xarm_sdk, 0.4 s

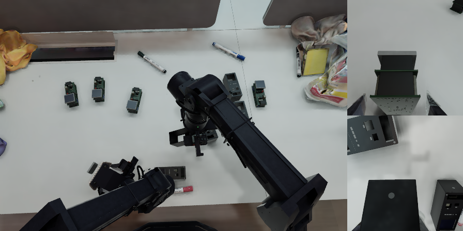R 357 -63 120, -4 3 -100, -100 -6 4, 39. L 251 197 60, 42 76 -50, 87 -49 0, 58. Camera 158 -3 756, 38 -2 -93, -3 -100 1
right.set_servo_cartesian([356.8, -62.6, 120.2, 177.8, 1.9, -86.9])
right.set_gripper_position(380)
left.set_servo_cartesian([250.7, 196.5, 60.4, 179.8, -60.2, 60.9])
left.set_gripper_position(557)

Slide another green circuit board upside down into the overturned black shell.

right.set_servo_cartesian([382.8, 39.6, 70.1, 179.7, 32.4, -80.3])
right.set_gripper_position(0)
left.set_servo_cartesian([252.5, 196.2, 60.4, 179.9, -60.3, 60.3])
left.set_gripper_position(0)
